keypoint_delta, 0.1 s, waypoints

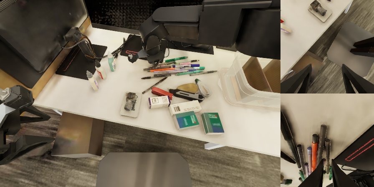R 73 430 417, 25 96 16, -28 -8 96, 14. L -217 291 73, 43 87 24, 49 0 -87, 56. Base. Camera 461, 0 87 50, 100 0 0

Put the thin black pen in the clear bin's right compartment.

R501500504496500504499501495 L499500501504500494500501502
